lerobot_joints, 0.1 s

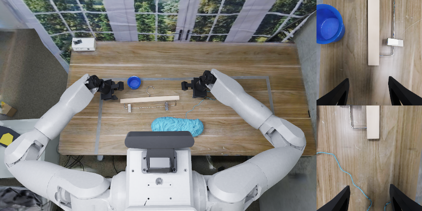R joints -46 -57 66 102 0 -34 67, 519 -210 112, -1 26 -97, 100 4 0, 53. L joints 32 59 -51 -102 6 30 63, 513 230 113, 4 -42 -91, -100 -6 -2, 53. Camera 48 10 1371, 30 -1 -95, -1 -100 1
{"right_j1.pos": -46.1, "right_j2.pos": -57.2, "right_j3.pos": 66.4, "right_j4.pos": 101.6, "right_j5.pos": 0.4, "right_j6.pos": -34.4, "right_j7.pos": 67.3, "right_grip.pos": 59, "left_j1.pos": 31.9, "left_j2.pos": 59.4, "left_j3.pos": -50.8, "left_j4.pos": -102.2, "left_j5.pos": 5.6, "left_j6.pos": 29.7, "left_j7.pos": 62.7, "left_grip.pos": 59}

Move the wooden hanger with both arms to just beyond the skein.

{"right_j1.pos": -46.0, "right_j2.pos": -57.4, "right_j3.pos": 66.1, "right_j4.pos": 101.5, "right_j5.pos": -0.2, "right_j6.pos": -33.4, "right_j7.pos": 67.3, "right_grip.pos": 60, "left_j1.pos": 32.0, "left_j2.pos": 59.3, "left_j3.pos": -50.8, "left_j4.pos": -102.0, "left_j5.pos": 5.9, "left_j6.pos": 29.2, "left_j7.pos": 63.6, "left_grip.pos": 60}
